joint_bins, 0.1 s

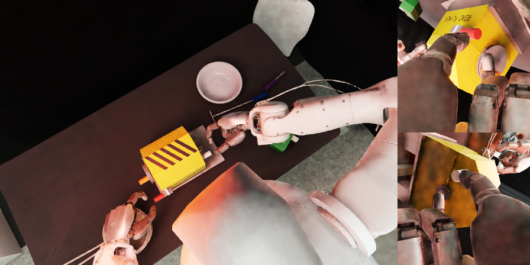R joints 83 -74 -19 124 -58 -8 -17, 319 -124 147, -20 72 -67, -88 18 45, 32, tips -54 -72 197, -50 -113 198, -28 -77 96, -8 -81 89, 10 -88 81. L joints 40 -89 15 128 -90 -19 -5, 304 153 128, 4 -64 -77, 100 6 0, 27, tips -52 75 195, -51 110 194, -29 79 95, -10 81 92, 9 87 81. Camera 188 45 1038, 22 -17 -96, -61 -79 0

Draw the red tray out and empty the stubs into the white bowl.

112 129 144 122 114 133 132 93 128 128 128 128 128 128 128 128 128 128 128 128 128 128 128 128 128 128 128 128 128 128 78 128 128 128 128 128 128 128 128 128 128 128 128 128 128 128
